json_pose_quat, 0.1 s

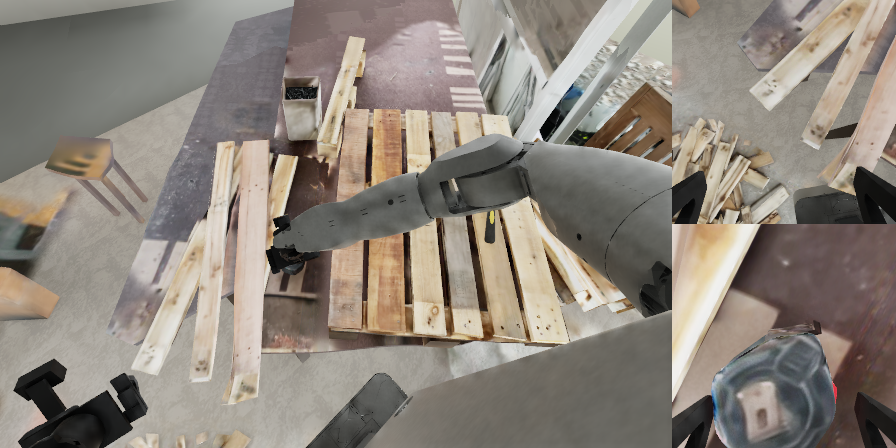R 556 -172 42, 24 -10 -96, -36 -93 1, 89. L 446 259 323, 56 -9 -82, -16 -99 0, 90. Base. Head -42 60. Camera 185 5 913, 37 -34 -87, -68 -74 0
{"right": {"position": [0.556, -0.172, 0.042], "rotation": [0.028, 0.974, -0.182, 0.130], "gripper": 0.089}, "left": {"position": [0.446, 0.259, 0.323], "rotation": [0.025, 0.951, -0.079, 0.299], "gripper": 0.090}, "base": [0.000, 0.000, 0.000], "head": [-0.738, 1.052]}

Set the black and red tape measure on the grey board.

{"right": {"position": [0.558, -0.171, 0.036], "rotation": [0.027, 0.974, -0.183, 0.131], "gripper": 0.090}, "left": {"position": [0.447, 0.260, 0.323], "gripper": 0.089}}
